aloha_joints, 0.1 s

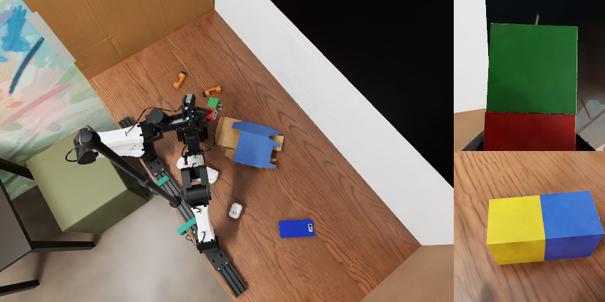R joints 64 127 69 27 1 2, 250 257 38, 39 75 -53, 88 -47 -2, 94. L joints -18 41 26 30 10 -94, 283 129 369, 86 -45 24, -21 12 97, 36. Camera 56 -272 1349, 19 24 -95, 81 -59 1
[-0.308, 0.713, 0.455, 0.520, 0.174, -1.634, 0.38, 1.115, 2.225, 1.209, 0.474, 0.010, 0.037, 0.98]

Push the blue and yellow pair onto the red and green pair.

[-0.308, 0.713, 0.455, 0.520, 0.174, -1.634, 0.00, 1.123, 2.237, 1.233, 0.492, 0.044, 0.030, 0.99]
